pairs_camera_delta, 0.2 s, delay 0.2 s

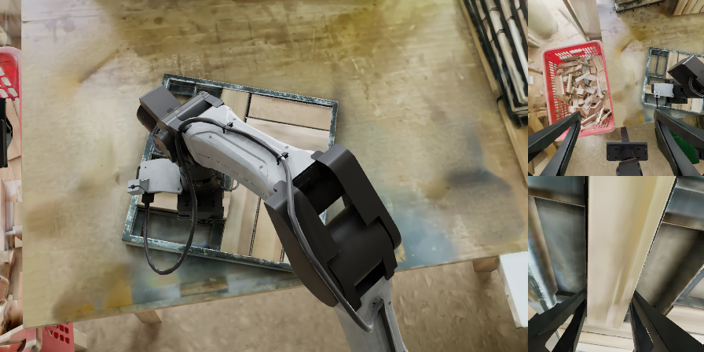R -97 44 881, -5 44 90, 0 -90 44, 54. L -323 -47 569, -10 -10 99, 99 1 10, 98. Camera 852, 8 -39 -92

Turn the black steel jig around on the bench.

R: position x=-6 y=-4 z=-2 rotation rx=+3.1 ry=-8.5 rz=-16.8 grip=-44
